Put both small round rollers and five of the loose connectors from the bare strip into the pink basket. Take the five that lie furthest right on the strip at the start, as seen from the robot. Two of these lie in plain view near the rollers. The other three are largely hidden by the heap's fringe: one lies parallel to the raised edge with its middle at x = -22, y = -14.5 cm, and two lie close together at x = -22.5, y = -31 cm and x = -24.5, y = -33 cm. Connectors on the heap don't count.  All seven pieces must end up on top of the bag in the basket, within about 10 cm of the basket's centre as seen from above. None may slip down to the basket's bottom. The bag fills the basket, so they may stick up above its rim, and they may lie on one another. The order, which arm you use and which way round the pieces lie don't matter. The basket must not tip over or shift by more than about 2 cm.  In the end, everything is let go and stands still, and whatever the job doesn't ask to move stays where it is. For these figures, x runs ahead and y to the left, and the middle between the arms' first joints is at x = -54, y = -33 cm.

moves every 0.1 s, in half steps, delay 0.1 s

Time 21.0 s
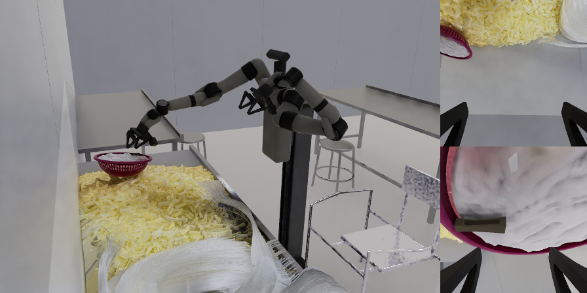C520 R387670705447584493458466416065e490607752 L524605642427564475534501406089e620622635

R503502499
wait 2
R514484503499498502500
R521488506
R522470521500502506500
R542458543503500503500
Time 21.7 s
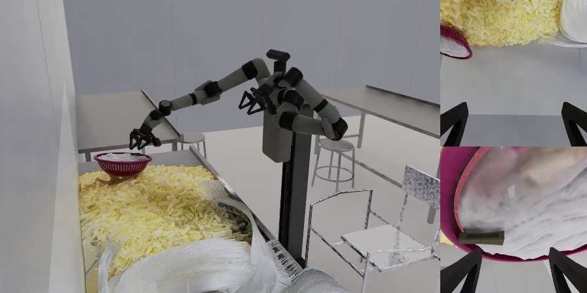C520 R392670703447584490461466415065e491605758 L524605642427564475534501406089e620622635

R573460539505492498500
R595468537509484493500
R611480534513476488500e524468598
R620504510514472486500e521484571
R620530491512472485500
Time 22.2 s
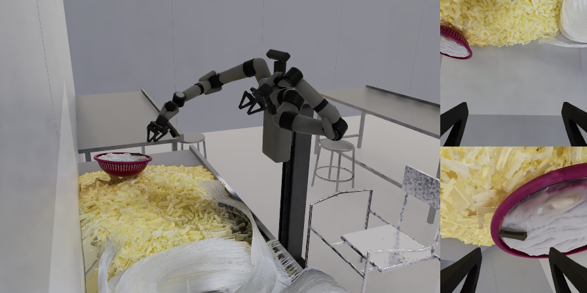C520 R418661707454588488475473407065e494598782 L524605642427564475534501406089e620622635

R630552477513472481500
R631550469513470481500
R623540466512470483500
R624540471512470483500
R625542467512470485500
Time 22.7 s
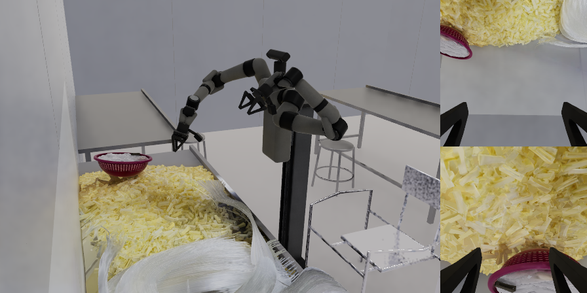C520 R450674700471595488497487401065e496599786 L524605642427564475534501406089e620622635

R626540463512470485500e496530488
R629540462512468483500e494538481
R633546463512468483500
R630546464512468483500
R633542461511468483500
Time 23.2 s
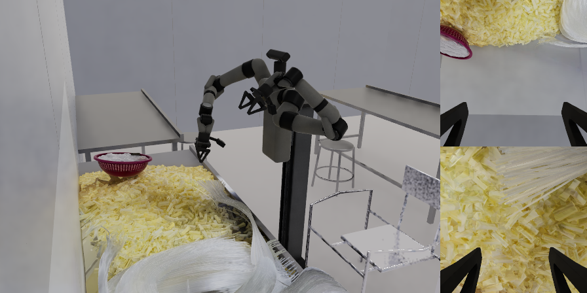C520 R478683692485599492519495402065e495605782 L524605642427564475534501406089e620622635

R629542462510470484500
R631546462510470484500
R603572469509474486500
R574594478508480490500
R535608491505490493500e520578469
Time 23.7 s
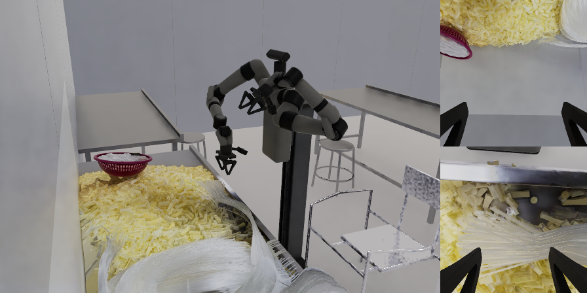C520 R507696683498600499542500409065e494616769 L524605642427564475534501406089e620622635

R519606494500496494500e522574480
R510588497
R510566497
R510532495
R511514498
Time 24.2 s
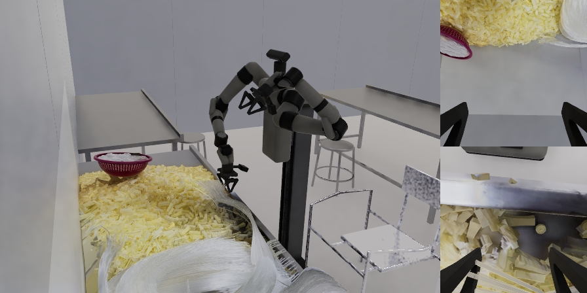C520 R509718683500600501544501410065e498629764 L524605642427564475534501406089e620622635

R507502498
R505502498
R504502499
R504502499
R504502501
R502502501
